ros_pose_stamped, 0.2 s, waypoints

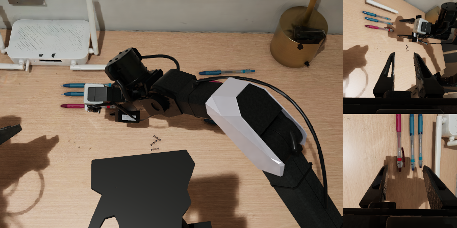R 419 62 68, 41 46 -78, 91 -15 39, 54. L 299 235 216, 60 -65 -47, -26 -71 66, 30. Camera -11 7 851, 44 -8 -90, -13 -99 3
right_pose: {position: {x: 0.4195, y: 0.0616, z: 0.0678}, orientation: {x: -0.683, y: -0.652, z: -0.327, w: 0.027}}
right_gripper: {position: 0.0539}
left_pose: {position: {x: 0.2991, y: 0.2346, z: 0.2162}, orientation: {x: 0.856, y: 0.005, z: 0.348, w: 0.381}}
left_gripper: {position: 0.0297}

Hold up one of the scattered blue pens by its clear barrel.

right_pose: {position: {x: 0.4168, y: 0.0286, z: 0.0739}, orientation: {x: -0.697, y: -0.640, z: -0.321, w: 0.034}}
right_gripper: {position: 0.0546}
left_pose: {position: {x: 0.2991, y: 0.2346, z: 0.2161}, orientation: {x: 0.856, y: 0.005, z: 0.348, w: 0.381}}
left_gripper: {position: 0.0301}
